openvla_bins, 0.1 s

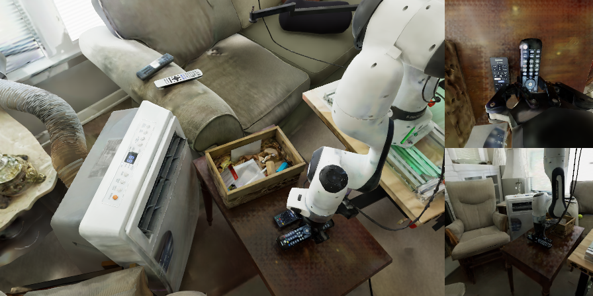R 277 274 1031, 2 59 81, 43 72 -54, 51. Camera 1023, 0 -60 -80

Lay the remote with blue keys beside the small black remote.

128 130 130 128 128 128 32
